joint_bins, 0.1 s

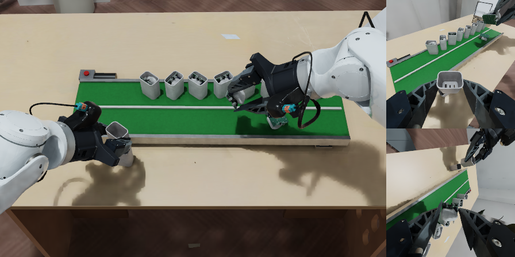R joints -14 -50 0 -70 -14 -38 28, 556 -51 168, 25 71 -66, 31 59 74, 34. L joints 63 -30 -45 -102 -55 37 -8, 494 186 116, 57 -44 -70, -61 -79 0, 42. Camera 3 -3 869, 57 4 -82, 4 -100 -2

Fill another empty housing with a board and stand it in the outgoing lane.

128 125 129 129 146 135 139 0 118 126 134 137 139 124 108 0
